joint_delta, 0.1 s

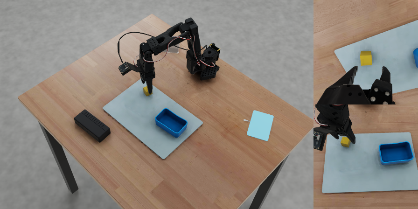R joints 22 10 8 69 96, 202 -73 53, 5 -2 -100, 32 95 0, 45. Camera 765 562 1027, -43 -44 -79, -71 70 -1

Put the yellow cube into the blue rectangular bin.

R501506497510503499
